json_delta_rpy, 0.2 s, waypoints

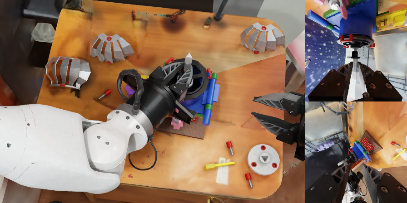R 384 -185 193, 51 75 -42, -62 -2 -79, 30. L 469 -53 203, 77 -57 -27, 59 80 0, 12. Camera 95 19 924, 39 -1 -92, -2 -100 0

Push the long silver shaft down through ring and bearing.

{"right": {"position": {"x": 0.1, "y": 0.1, "z": 0.1}}, "left": {"position": {"x": 1.0, "y": -1.0, "z": -4.0}, "rotation": {"roll": 0.0, "pitch": -0.1, "yaw": -0.2}, "grip": 0.00}}
